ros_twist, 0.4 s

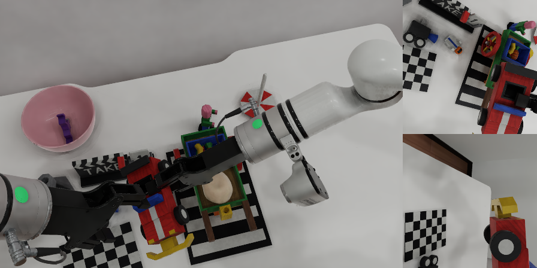R 328 71 235, -5 88 -47, -12 46 88, 30. L 274 128 306, 7 -50 -87, 33 -81 49, 59. Camera 111 68 804, 45 -11 -89, -25 -97 0

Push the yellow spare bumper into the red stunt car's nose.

right_twist: {linear: {x: -0.020, y: 0.003, z: 0.001}, angular: {x: -0.11, y: 0.14, z: 0.21}}
right_gripper: {position: 0.000}
left_twist: {linear: {x: -0.018, y: 0.001, z: 0.010}, angular: {x: 0.01, y: -0.18, z: -0.18}}
left_gripper: {position: 0.060}
